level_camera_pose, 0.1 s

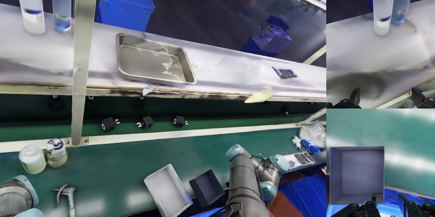R 714 805 274, -1 100 0, 87 0 49, 40. L -344 386 405, 6 88 46, 100 -3 -9, 88. Camera 949, 30 74 60, 93 -38 0
R678701319499600500587500549040 L414596351506588546600497491088

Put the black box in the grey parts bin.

R676706322499600500587501549040
